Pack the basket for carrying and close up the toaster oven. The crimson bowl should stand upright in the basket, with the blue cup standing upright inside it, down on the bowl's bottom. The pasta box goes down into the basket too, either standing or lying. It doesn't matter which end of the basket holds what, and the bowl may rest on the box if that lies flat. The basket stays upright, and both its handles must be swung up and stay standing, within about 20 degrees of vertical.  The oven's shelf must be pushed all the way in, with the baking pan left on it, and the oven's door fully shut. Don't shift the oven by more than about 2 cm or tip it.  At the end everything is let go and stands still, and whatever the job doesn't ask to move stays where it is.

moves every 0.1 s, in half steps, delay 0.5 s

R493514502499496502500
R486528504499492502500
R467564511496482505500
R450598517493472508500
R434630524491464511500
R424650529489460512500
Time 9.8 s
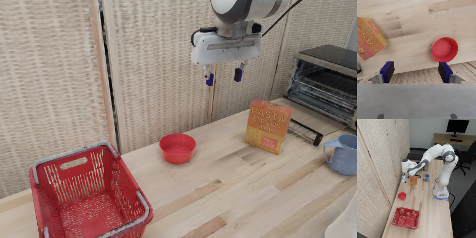C531 R536582429498600498592502539081e596473344

R417654537490458515500
R415654540491458513500
R422636541492462512500
R429618539494466513500
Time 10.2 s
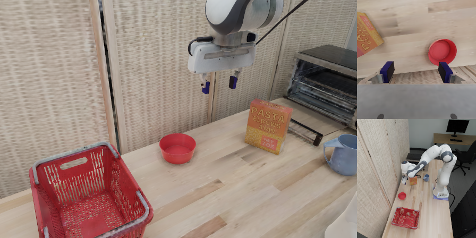C531 R530595430495600495586507551081e589475352

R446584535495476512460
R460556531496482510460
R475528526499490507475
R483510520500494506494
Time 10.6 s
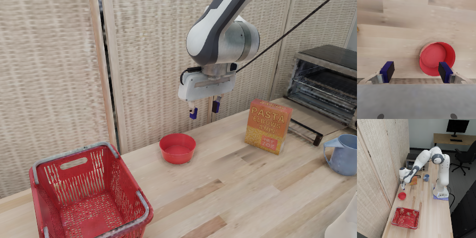C531 R520617432491599489573514567081e577482367

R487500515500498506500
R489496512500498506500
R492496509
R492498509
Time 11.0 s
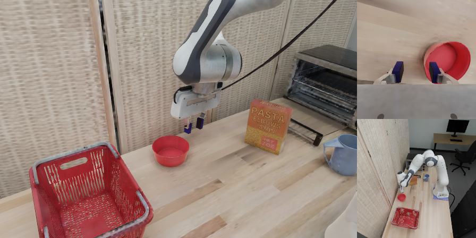C531 R515626434490599486567517572041e570489376

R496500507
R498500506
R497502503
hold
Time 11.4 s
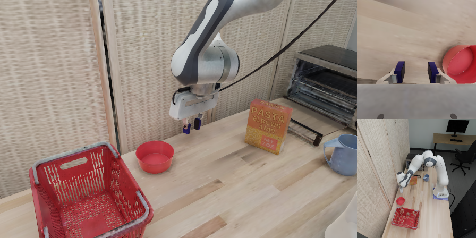C531 R514626435489598486566518573041e570490377

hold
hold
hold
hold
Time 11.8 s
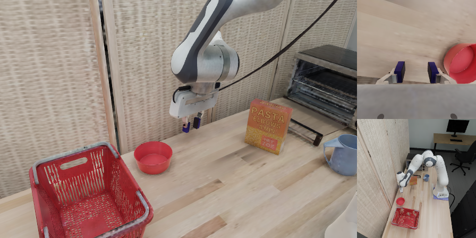C531 R514626436488598486566519573041e570490377

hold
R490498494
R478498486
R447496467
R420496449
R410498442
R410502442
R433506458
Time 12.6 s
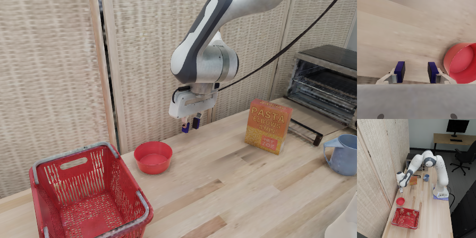C531 R513626436488598486565519573041e569490377

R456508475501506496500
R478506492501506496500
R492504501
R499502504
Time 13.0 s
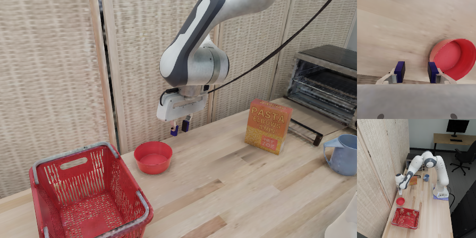C531 R501625428487598485564520574041e567490375

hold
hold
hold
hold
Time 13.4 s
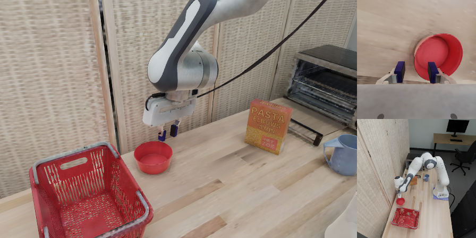C531 R495626424487598485564520574041e564491374

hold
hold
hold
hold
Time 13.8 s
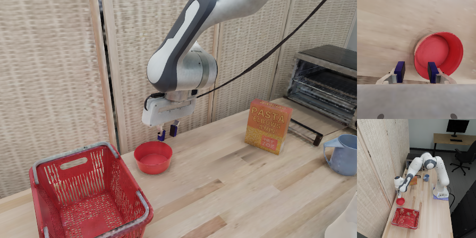C531 R495626425487598486566519573041e563492374

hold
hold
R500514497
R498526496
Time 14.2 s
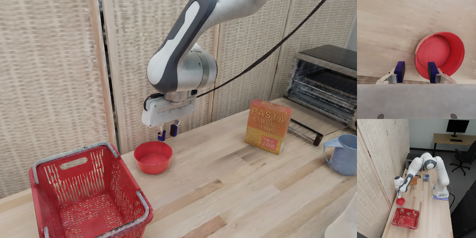C531 R495626425488598486566518573041e563492375

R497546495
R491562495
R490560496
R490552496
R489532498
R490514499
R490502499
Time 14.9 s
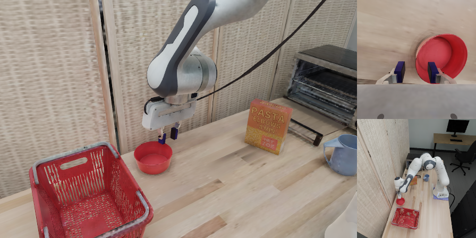C531 R495631424489598486566518573041e561494376

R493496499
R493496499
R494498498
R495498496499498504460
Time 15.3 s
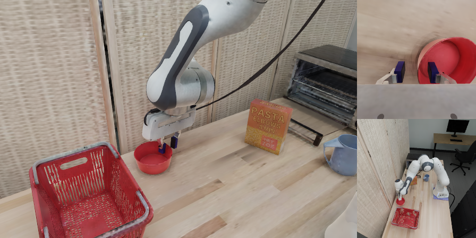C531 R495638424490599486567517573041e558498378

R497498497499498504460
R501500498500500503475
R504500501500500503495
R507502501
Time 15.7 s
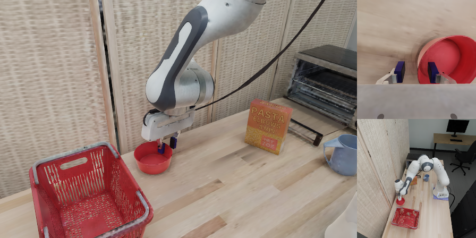C531 R494637424489599487567517573041e558498379

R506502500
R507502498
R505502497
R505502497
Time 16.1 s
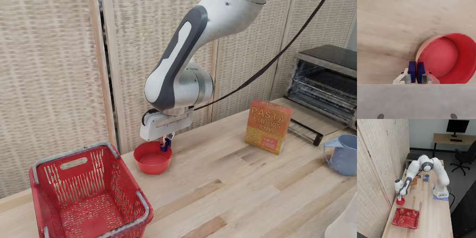C531 R493637424488598486566518573002e558498379

R505502497
R505502497
R505502497
R505502497
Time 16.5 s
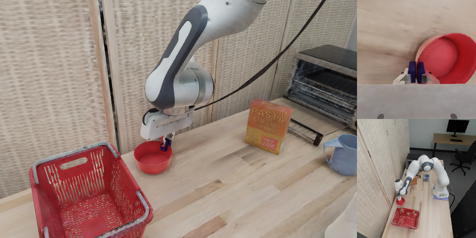C531 R493637424487598486566519573002e559497379

R505502497
R505502497
R505486497
R505468497
R497424482501492498498
R489380470501484498498
R480340447503474497498
R474318429504466495498
R473310418504464495498
R476314412505462494498
R471338397507452492498
R464364383508444494498
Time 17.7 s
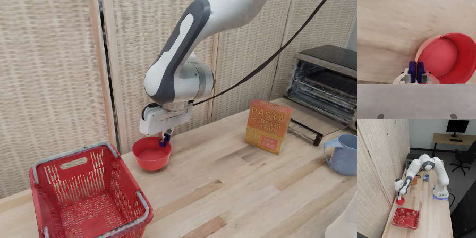C531 R491627423487598487562519576002e562493374

R450410366509432492498
R439448354509424492498
R432478350509420492499
R425492352508418491498
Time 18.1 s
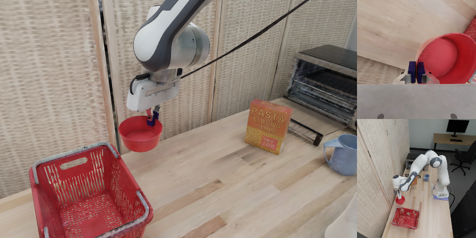C531 R483601411489598487545517587002e570483362

R421496359508418491499
R414500364505420491498
R420502385505428491499
R427502401504438490499
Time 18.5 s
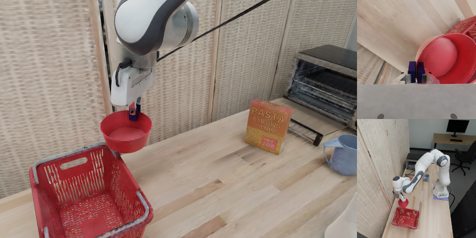C531 R474591389493599488511513599002e572479353

R445500436502454491499
R456498462504468493499
R472494486504480493499
R483492501504490493499
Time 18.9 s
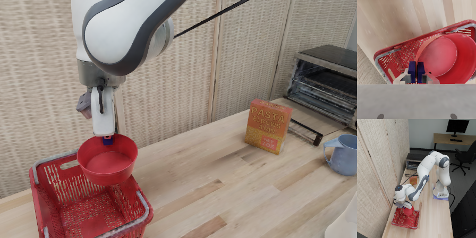C531 R463592365499599490470510595002e567481351

R489490506504494493499
R492490506505498494499
R495490506505498494499
R496490505505498494499
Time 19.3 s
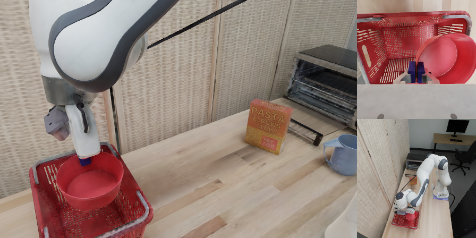C531 R456593355502599490451510587002e561484351

R495490503
R496494502
hold
hold
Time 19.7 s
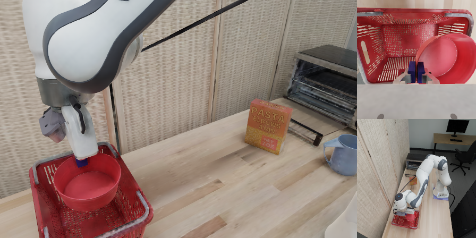C531 R456593355503599490450510586002e560484351

hold
hold
hold
hold
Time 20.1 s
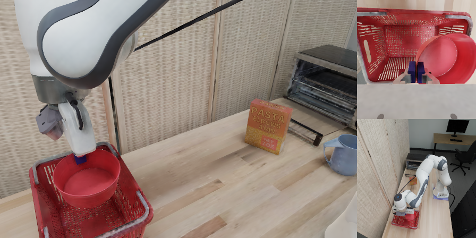C531 R455592356505600492449510585002e560485351

hold
R501514498
R501532498
R500568500
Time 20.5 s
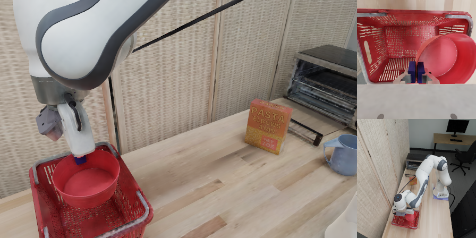C531 R455592356506600492450510586002e559485351

R500600500
R500626500
R500636500
R498634499
R497626497
R497600497
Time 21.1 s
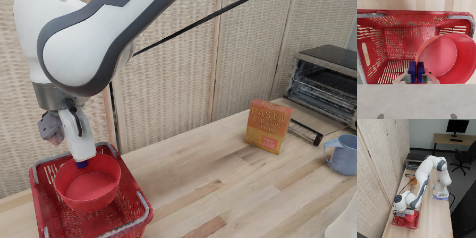C531 R455598356507599492450510586002e556487353

R495578496499502507499
R494552498499502507499
R493538499
R493530499
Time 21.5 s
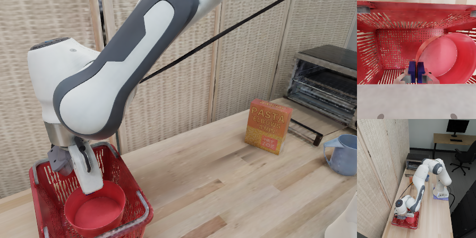C531 R456618356508599492450511586002e549494356

R492528501
R492528501
R492528501
R492522501
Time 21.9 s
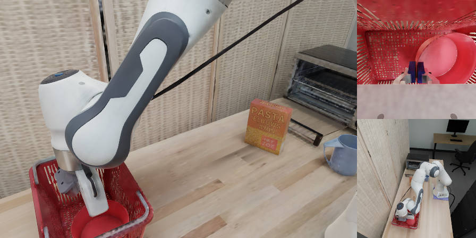C531 R456629356507599491450511586002e544500358

R491514498
R491506498
R491504498
R493504499
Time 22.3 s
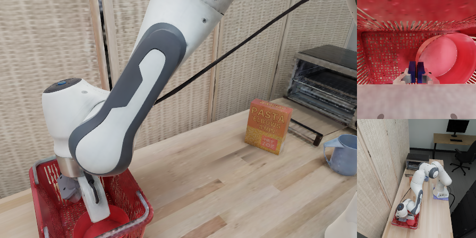C531 R456633356507599492450511586002e542501359

R493504499
R496504499
R498504499
R500504500
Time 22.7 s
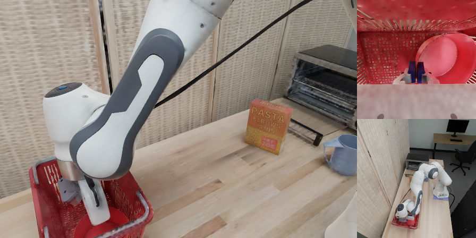C531 R456634356507599492450511586002e541502359

R501504498
R503504500500500500523
R503506500500500500523
R504504498500500500514
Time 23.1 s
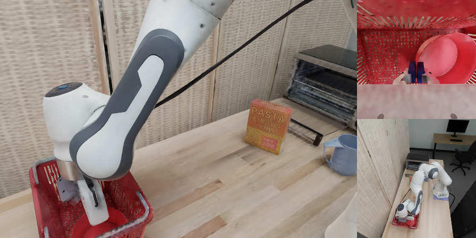C531 R455634356505600492450510586002e541502359

R503500500
R503494500
R503492500
R503492500
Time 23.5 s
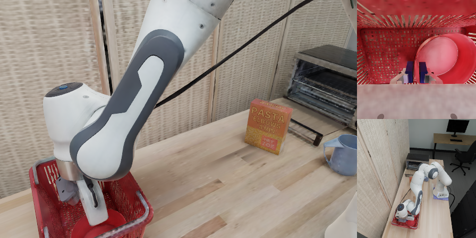C531 R455634356504600492450510586023e541503359

R503492500
R503492500
R503492500
R504494501
R506496500
R506498500
R506500500
R503500500
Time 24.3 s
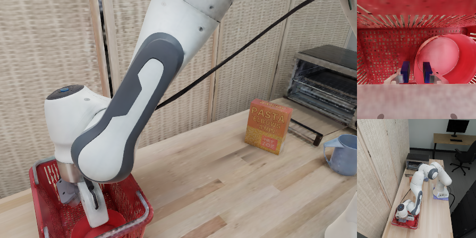C531 R454635356504600492450509586024e541503359

hold
hold
hold
R502484501
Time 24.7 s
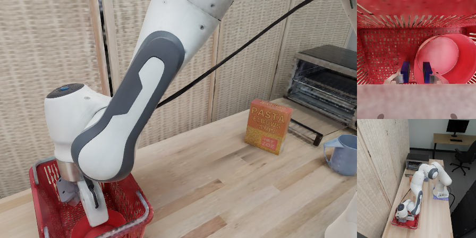C531 R455634356504600492450509586024e541502359

R502466501
R502420501
R501380498
R504342495
R508322494
R542340516495506496500
R576366537495510496500
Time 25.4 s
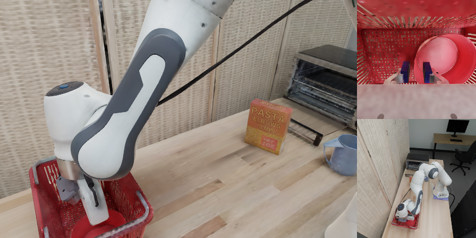C531 R455631357504600493450509586024e544500358

R615422566495516493500
R640464583495520493500
R655492590494522492500
R659502592494524492500
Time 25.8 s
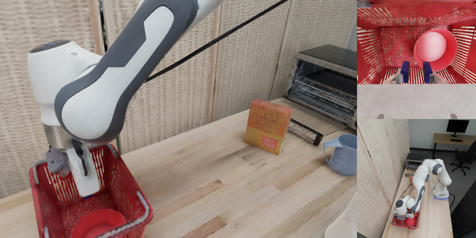C531 R455605358505600494453508588024e555489354

R659502586495524493500
R657498579497524495500
R658496572498524496500
R657496566500524497500
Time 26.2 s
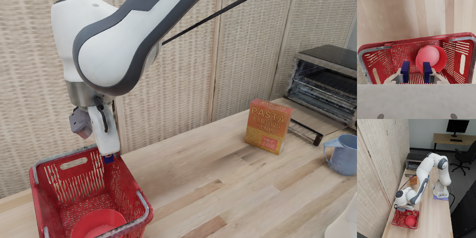C531 R472597369509599493463510592024e567481351

R660496563500524497500
R659496562500522497500
R660496560500522497500
R659496562501524498500
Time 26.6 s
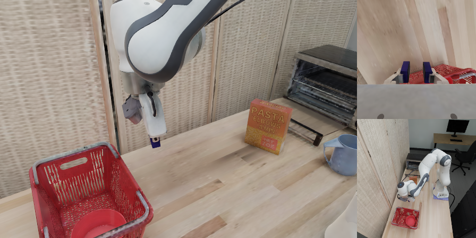C531 R496599383514599491478512597024e578477349

R661498559503522497500
R663498557504518495500
R665498551504516495500
R665496549504516495500
